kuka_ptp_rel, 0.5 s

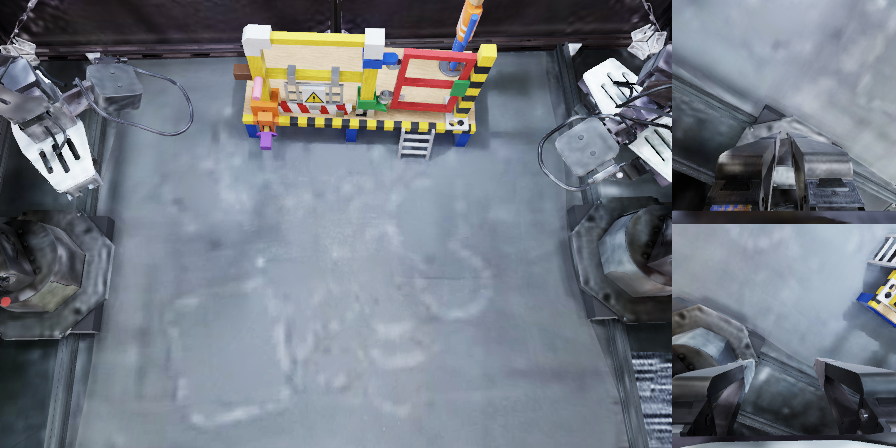R joints -33 -37 36 -1 88 -61, 97 -324 218, 3 2 -100, 88 48 4, 52. L joints 32 -36 37 -1 89 0, 85 329 213, -1 0 -100, -85 -52 1, 4. Camera -177 20 787, 31 -1 -95, -3 -100 0

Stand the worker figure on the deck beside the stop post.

R: PTP_REL {A1 0.41, A2 -0.02, A3 -0.09, A4 -0.30, A5 0.17, A6 0.20}
R: GRIP(51.9)
L: GRIP(2.9)
